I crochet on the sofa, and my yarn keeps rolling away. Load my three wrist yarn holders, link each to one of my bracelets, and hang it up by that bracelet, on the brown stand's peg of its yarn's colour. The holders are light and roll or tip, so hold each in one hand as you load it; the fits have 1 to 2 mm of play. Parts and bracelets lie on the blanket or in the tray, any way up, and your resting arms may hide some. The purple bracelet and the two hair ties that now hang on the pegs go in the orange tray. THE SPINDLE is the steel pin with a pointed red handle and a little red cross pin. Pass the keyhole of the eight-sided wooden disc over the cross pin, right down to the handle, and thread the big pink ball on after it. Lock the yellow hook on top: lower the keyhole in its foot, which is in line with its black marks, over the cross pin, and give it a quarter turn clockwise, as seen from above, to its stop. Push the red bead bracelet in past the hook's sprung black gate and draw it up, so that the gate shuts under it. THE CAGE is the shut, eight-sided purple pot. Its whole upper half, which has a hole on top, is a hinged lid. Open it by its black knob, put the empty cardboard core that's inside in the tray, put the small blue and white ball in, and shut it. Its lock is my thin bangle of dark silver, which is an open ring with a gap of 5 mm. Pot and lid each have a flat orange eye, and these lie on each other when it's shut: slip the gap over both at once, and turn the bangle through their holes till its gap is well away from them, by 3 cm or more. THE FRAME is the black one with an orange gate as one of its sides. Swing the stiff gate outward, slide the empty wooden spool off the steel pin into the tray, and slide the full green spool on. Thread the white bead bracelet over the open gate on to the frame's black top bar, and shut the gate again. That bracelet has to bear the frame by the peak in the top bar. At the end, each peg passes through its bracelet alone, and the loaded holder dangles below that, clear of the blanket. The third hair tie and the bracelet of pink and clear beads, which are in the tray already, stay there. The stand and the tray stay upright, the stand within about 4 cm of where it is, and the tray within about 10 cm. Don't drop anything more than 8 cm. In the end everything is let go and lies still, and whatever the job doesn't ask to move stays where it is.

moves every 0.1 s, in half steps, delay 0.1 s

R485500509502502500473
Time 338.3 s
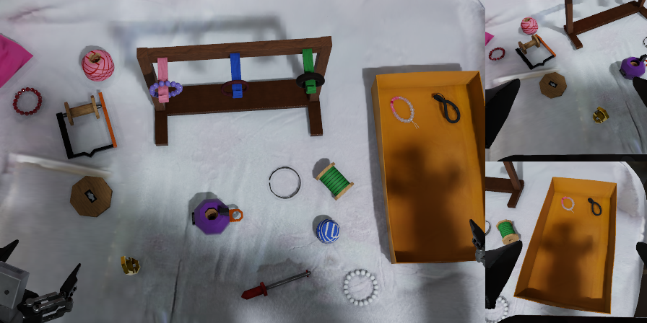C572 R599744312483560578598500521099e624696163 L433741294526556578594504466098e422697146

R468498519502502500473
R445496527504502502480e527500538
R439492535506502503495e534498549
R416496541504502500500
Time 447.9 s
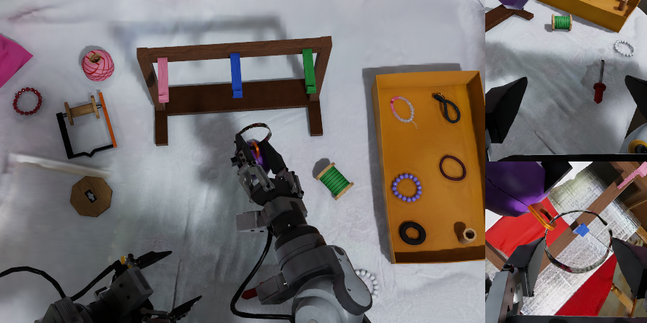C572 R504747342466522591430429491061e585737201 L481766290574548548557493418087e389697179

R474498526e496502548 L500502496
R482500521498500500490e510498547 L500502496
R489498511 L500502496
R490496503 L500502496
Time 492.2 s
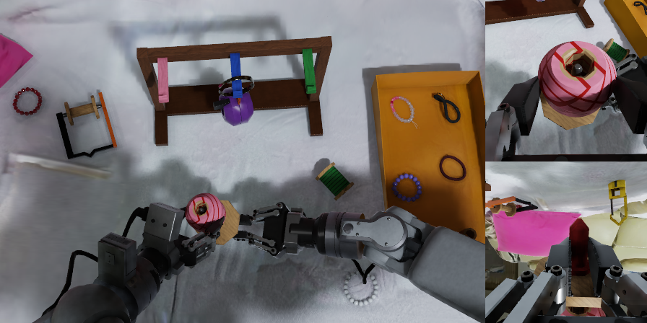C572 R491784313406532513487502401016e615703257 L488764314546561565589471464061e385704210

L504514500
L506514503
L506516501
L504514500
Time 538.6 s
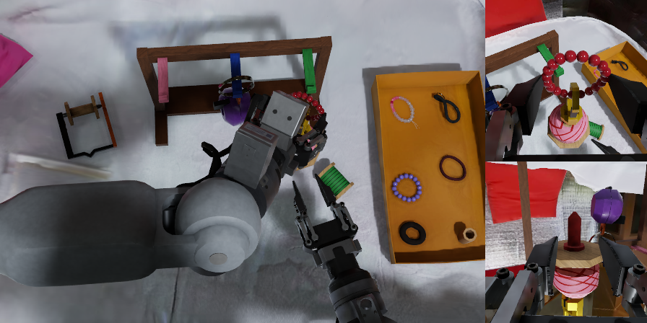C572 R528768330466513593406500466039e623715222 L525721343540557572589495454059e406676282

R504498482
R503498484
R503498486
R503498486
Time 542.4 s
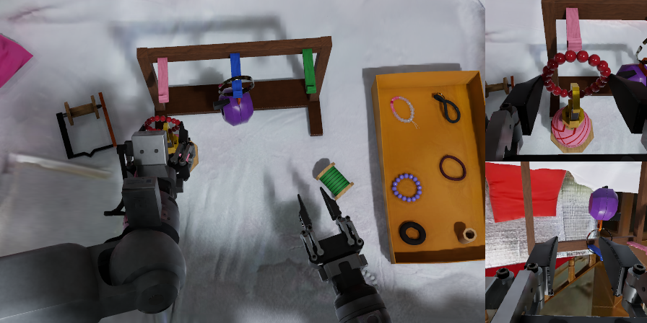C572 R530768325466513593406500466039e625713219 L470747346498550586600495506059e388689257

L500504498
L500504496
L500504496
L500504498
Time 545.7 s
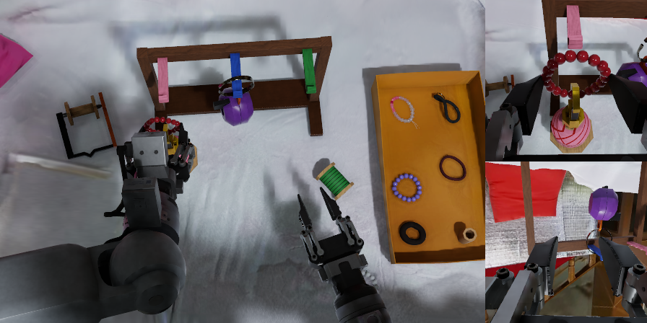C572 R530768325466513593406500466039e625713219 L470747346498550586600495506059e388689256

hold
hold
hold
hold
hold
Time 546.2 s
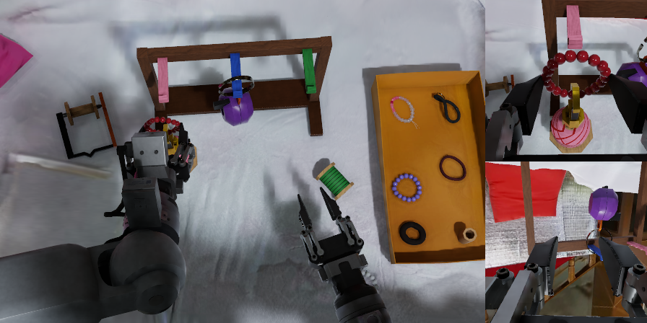C572 R530768325466513593406500466039e625713219 L470747346498550586600495506059e388689256

hold
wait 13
L499500506
L501500514
L498498526
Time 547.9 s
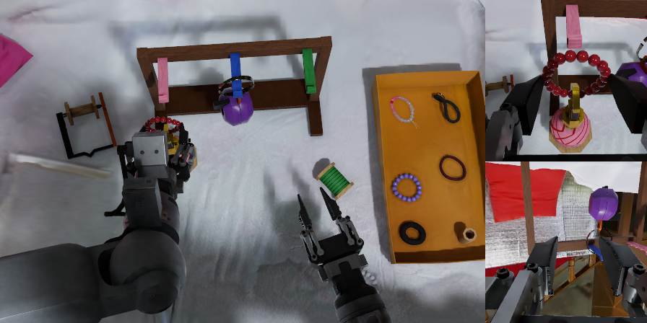C572 R530768325466513593406500466039e625713219 L470748346498551586600495506059e389689257

L497494536
L494494546
L496494552
L493498556
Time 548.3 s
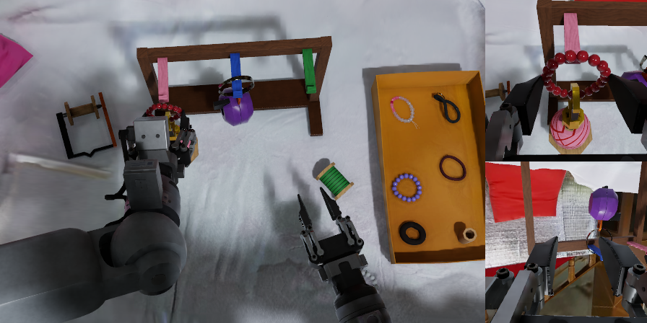C572 R530768325466513593406500466039e625713219 L471748353498551586600494505059e390689259

L491500555e511512507
L490506541e510514503
L492512527
L497518514
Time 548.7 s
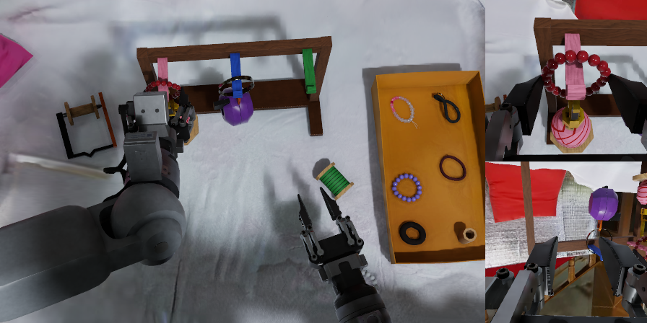C572 R530768325466513593406500466039e625713219 L470748362498550586600494506059e392691261

L497516506
L498514502
L498510500
L498504502
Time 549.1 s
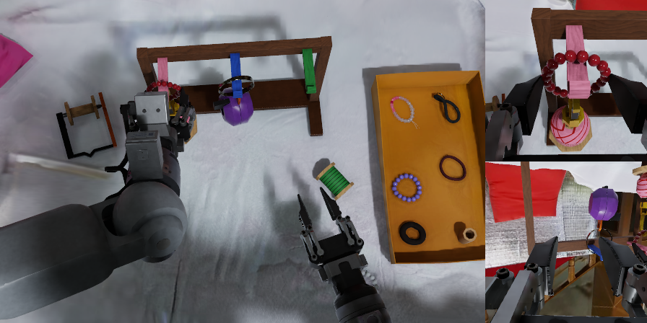C572 R530768325466513593406500466039e625713219 L470751363498551586600495506059e393692261

hold
L500498502500500500516
L500498500500500500516
L500498500500500500514
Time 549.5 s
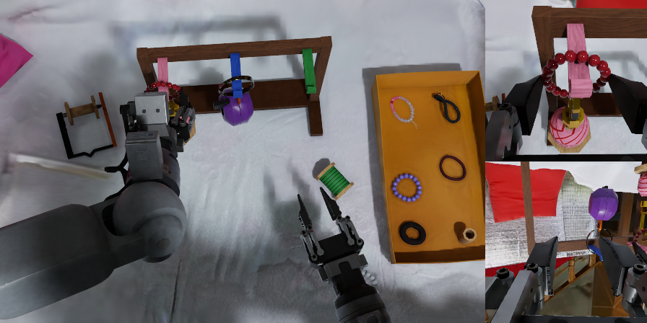C572 R530768325466513593406500466039e625713219 L469752363498551586600495506065e393692261

L500498500500500500505
hold
hold
hold
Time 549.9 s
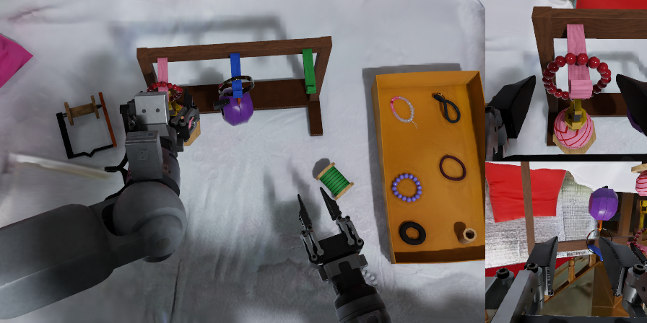C572 R530768325466513593406500466039e625713219 L469752364498551586600495506074e393692261

hold
hold
hold
hold
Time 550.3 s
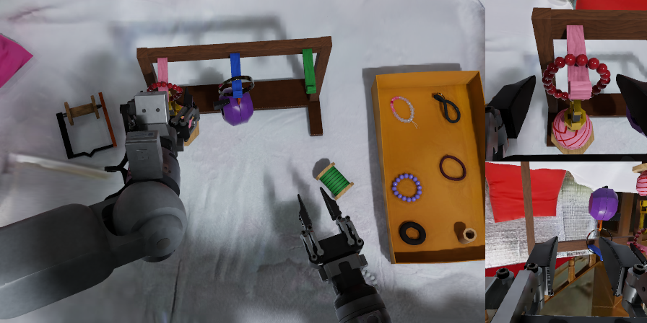C572 R530768325466513593406500466039e625713219 L469751364498550586600495506074e393692261

hold
hold
hold
hold
hold
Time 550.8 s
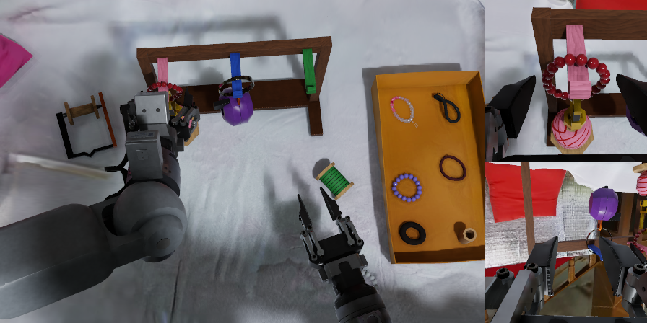C572 R530768325466513593406500466039e625713219 L470751364498551586600495506074e393692261

hold
hold
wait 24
R512500499498504504500 L502500476
R524500500495506510500 L504498452
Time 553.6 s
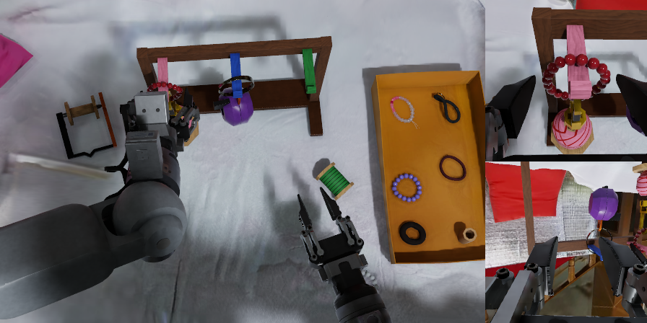C572 R530768325467513593406499466039e626713219 L469751363497550586600495506074e393692260

R538500499491510513500 L511498417
R544500498491512515500 L515496397
R556498497488514523500 L491520419496500500460e480514454
R569500496484518527500 L464542453496496502460e482516454
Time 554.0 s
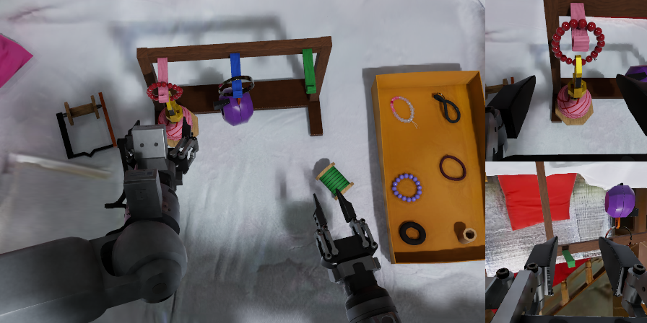C572 R538768324472516595404487474039e628711216 L469751348497550586600495507069e389692256

R575498496484520527500e520480452 L429562486496488506470
R571496496484520529500e517482445 L418572499496486506489
R577498496483522531500 L409576508495486508500
R576492498486520529500 L407578506495486508500
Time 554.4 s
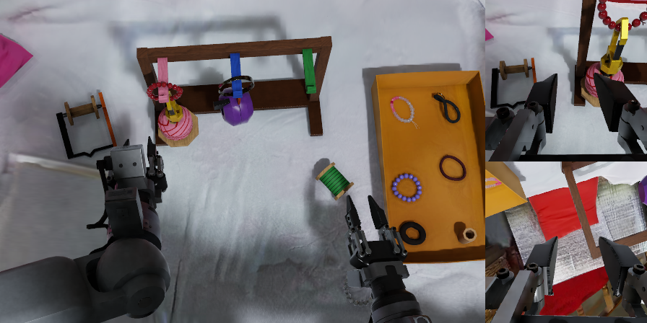C572 R553769323482523596407465491039e632706209 L456762345489553584599498514035e386694249

R573494496484518527500 L409578506495486508500e496518472
R573496496484520527500e516472453 L407580504495486508500e500522472
R572492498486520529500e511478447 L409576504495486508500
R577496496484520529500 L413572507497486508500
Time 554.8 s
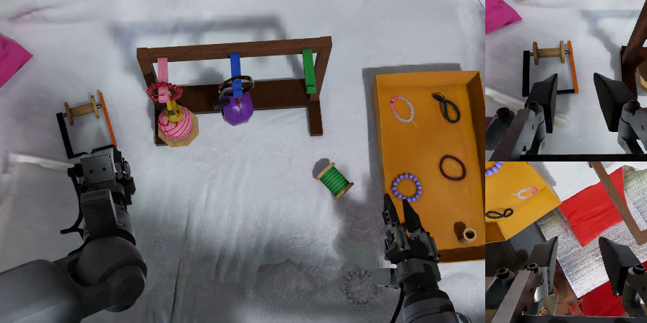C572 R568769323490532594416446510039e637699203 L439777346479555581597503523035e386696244

R578494501486520527500 L425564506497488506500
R572492498486520527500e515464469 L432560502496490506500
R573496496484520527500e513466465 L446546503496492504500
R576494498484520529500 L458536502498492504500e507518491
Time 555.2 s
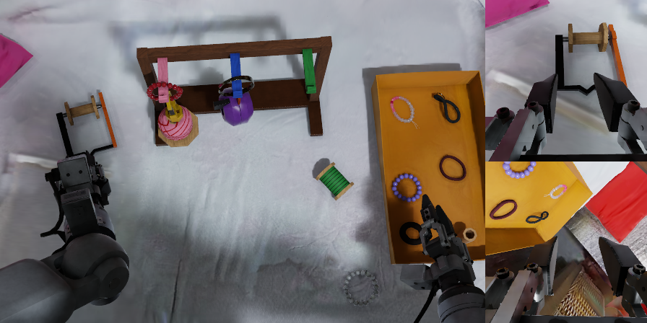C572 R583769321496543590432433529039e641692197 L425788347471555578595507530035e387698243

R578492501486520527500 L480520500e505516490
R576492500486518527500 L494512497
R570496498486518527500e513458483
R572494500486518523500e509462483
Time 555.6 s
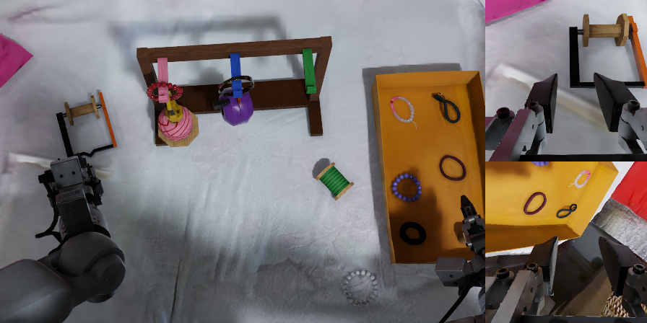C572 R597769321498553585453425546039e645682195 L421792347468556577594509533035e387700242

R568498498486518521500
R564494503489516517500
R548498500491510513500
R538498501495508512500
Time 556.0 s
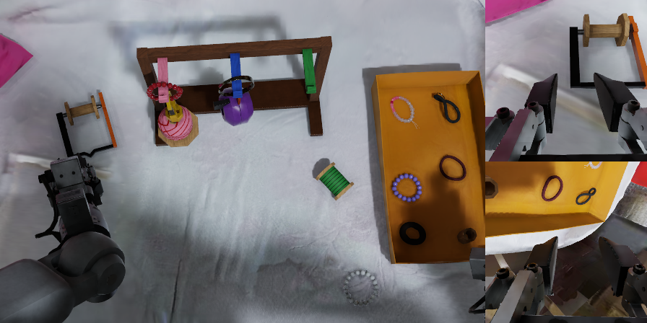C572 R609769320499561579471424558039e647675193 L421792347468555577594509533035e387700242

R522500500497504506500
R512500501
hold
hold
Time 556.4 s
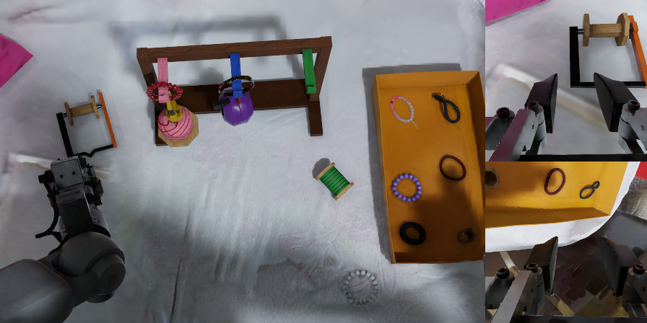C572 R612769320498562578475424560039e648671193 L421792347468555577594509533035e388700242

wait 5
L492518521500502498500
L485532537
L475532538
L477524534
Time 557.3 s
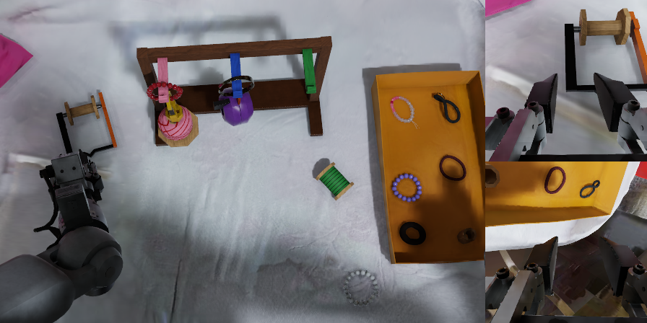C572 R613769320498562578475424560039e648671194 L421796351470556577595508531035e389702243

L484518529
L484514525
L488512521
L489508517
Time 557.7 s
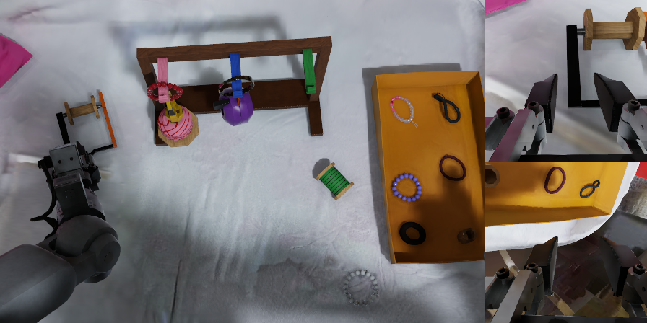C572 R613769320498562578475424560039e648671194 L418800357470556577595508531035e392704246

L493504511
L493504509e504508496
L495506510e506510497
L493508509
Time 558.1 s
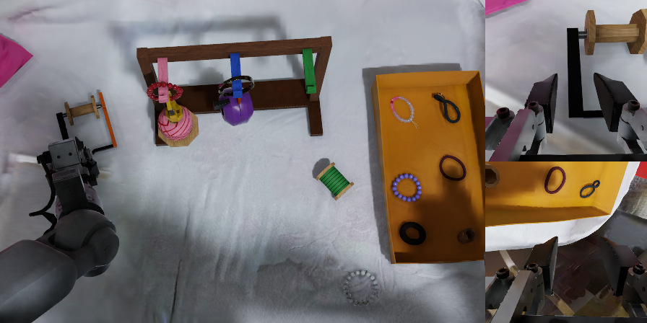C572 R613769320498562578475424560039e648671194 L417801359470556577595508531035e393706247

L493508509
L495504508
L496500506502500500465
L500498504502500500465
